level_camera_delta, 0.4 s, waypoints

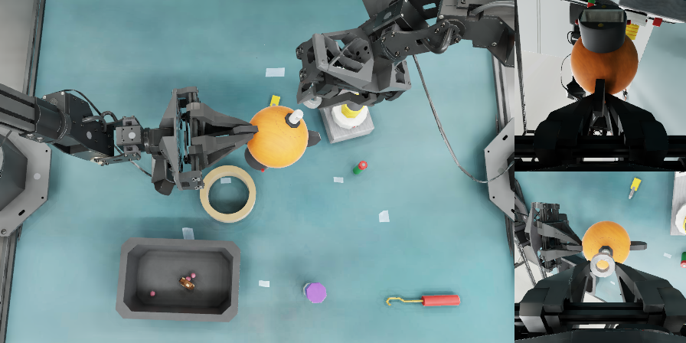R 89 571 224, -52 85 -8, 85 52 4, 29. L -11 636 191, 100 1 8, -9 22 97, 10. Camera 781, 2 98 20, 100 -2 0

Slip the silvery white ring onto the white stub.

R497510498500499498471 L500500500500500500490
